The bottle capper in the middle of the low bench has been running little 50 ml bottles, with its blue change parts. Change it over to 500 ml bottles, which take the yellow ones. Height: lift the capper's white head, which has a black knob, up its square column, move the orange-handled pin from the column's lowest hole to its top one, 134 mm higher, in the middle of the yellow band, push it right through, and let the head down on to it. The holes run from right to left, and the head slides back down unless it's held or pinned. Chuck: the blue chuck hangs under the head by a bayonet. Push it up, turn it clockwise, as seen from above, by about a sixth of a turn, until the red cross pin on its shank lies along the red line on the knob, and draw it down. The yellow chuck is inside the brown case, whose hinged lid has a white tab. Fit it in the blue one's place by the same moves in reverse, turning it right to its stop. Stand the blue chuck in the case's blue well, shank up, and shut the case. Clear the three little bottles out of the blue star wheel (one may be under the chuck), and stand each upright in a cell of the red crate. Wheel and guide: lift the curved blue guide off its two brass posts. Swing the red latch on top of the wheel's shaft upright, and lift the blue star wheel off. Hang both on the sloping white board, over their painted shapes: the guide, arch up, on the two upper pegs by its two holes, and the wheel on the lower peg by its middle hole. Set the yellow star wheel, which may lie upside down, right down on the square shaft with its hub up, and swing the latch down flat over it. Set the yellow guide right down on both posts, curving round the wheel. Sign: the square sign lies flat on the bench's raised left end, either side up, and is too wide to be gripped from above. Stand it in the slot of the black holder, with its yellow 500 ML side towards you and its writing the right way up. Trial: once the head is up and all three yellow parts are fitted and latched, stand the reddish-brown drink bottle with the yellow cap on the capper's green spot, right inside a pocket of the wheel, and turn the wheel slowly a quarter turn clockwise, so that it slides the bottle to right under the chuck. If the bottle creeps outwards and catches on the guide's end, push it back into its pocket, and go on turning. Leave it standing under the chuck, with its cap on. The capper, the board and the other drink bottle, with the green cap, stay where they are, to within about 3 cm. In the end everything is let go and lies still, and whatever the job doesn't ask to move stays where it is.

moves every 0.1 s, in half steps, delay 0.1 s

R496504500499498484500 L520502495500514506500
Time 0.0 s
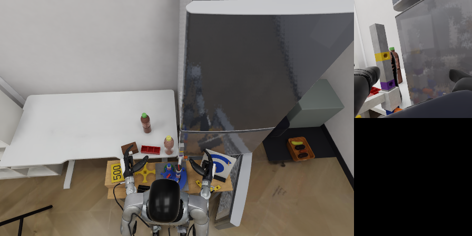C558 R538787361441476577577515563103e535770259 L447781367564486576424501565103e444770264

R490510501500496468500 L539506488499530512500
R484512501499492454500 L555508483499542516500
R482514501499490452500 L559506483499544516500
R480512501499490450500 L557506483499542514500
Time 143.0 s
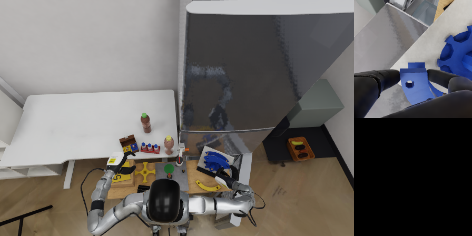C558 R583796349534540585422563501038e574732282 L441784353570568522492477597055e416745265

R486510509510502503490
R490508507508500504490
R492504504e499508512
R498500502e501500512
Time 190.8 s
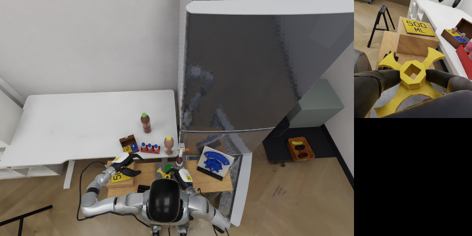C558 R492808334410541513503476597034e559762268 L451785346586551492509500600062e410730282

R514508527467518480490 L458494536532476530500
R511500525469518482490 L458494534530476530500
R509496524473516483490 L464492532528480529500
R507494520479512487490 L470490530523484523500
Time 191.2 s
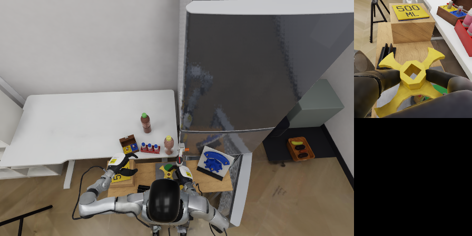C558 R495810338416553513512495599034e557763269 L444785350576563513495487599062e410723282

R505502514483508491490 L481490521517492515500e501498490
R502508508490504493490 L489492515511498509500e499504490
R500510508492504494490e480516509 L492498506504500508500
R498508508494504494490e480516509 L494504500500502508500
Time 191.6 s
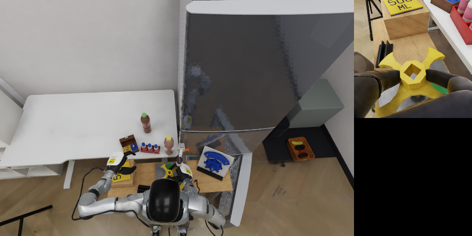C558 R496811340420559511518505598034e554767273 L442784353572566523490478597062e410721281

R501506512494504494490 L494502500502502506500
R507504510498502492490e495506514 L494502502502502506500e500502500
R502502504e503500512 L494504500e500500500
R500502504500500496490 L496506496
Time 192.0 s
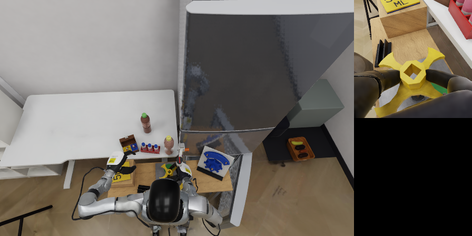C558 R496813341421561511520509597034e552769275 L442784354570567522491477597062e410721281

R496498504 L496502498
hold
L498498504
R498496504
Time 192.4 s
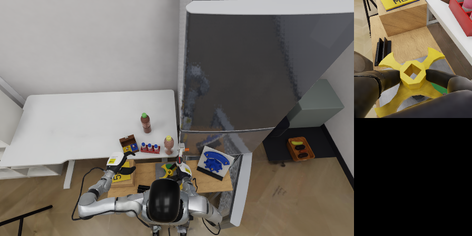C558 R496814341422562510521510597034e552769276 L441784353570568522491478597062e410721281

R498494504
R498496504 L500502496
R498496502
R500496502
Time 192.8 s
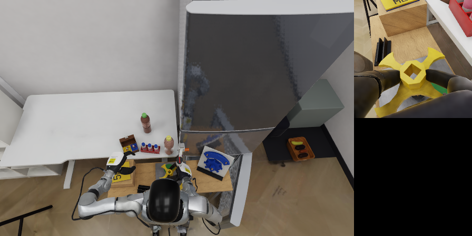C558 R496813341422562510521510597034e552769276 L441785353570568522491478597062e410721281

L502496504
hold
hold
L500504496
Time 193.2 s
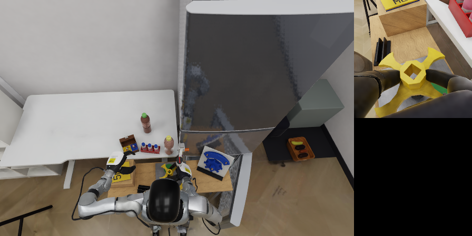C558 R496813341422562510520509597034e552769276 L441784354570568523491477597062e410721281

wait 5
R502506502500500498490
R502510502500498496490
R502514502
R502516500
R500516498
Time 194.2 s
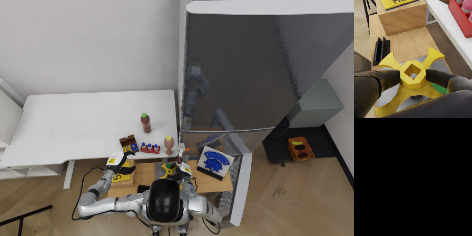C558 R496814342423563510520508598034e552769276 L441784353570568522491477597062e410721281

R500514500
R502514498
R502516498
R500518498
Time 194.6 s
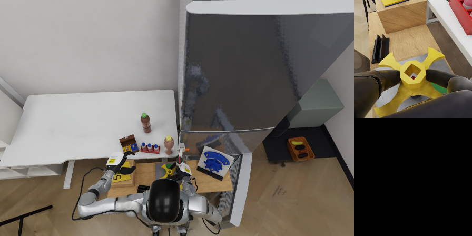C558 R496815342423563510519508598034e552769276 L441784353570568522491477597062e410721281

R500520498
R500522498
R500522496
R500522496
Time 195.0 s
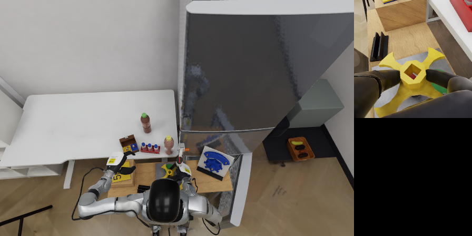C558 R497818342424564510519507598034e552769276 L441784353570568522491477597062e410721281

R500520498
R500520498
R500520498
R500520498
